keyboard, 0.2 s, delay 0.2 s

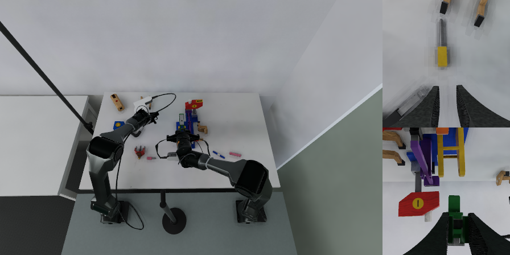R -31 815 451, -9 57 82, -100 -5 -7, 22. L -233 920 573, -14 88 46, 89 -9 44, 21. Camera 980, 1 87 50, 100 -1 0

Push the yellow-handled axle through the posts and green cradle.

R> x22 L> a1 f4 w3 x1
